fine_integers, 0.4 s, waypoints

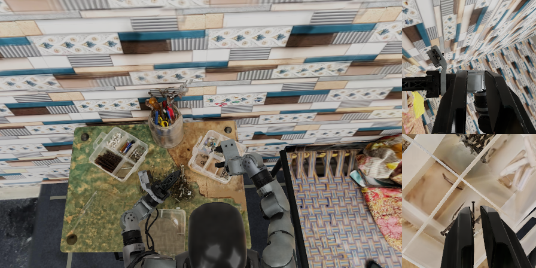R 362 -71 36, 37 7 -93, 18 -98 0, 8. L 296 105 162, 58 -70 41, -43 16 89, 16. Camera -38 52 1095, 45 -2 -89, -3 -100 1
36231,-7115,3640,-30344,-2724,-5923,778,29570,10463,16182,11511,2744,8181,1570

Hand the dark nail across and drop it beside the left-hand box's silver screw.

36123,-7195,1151,-30407,-2710,-5840,752,29569,10472,16161,11514,2753,8180,1436
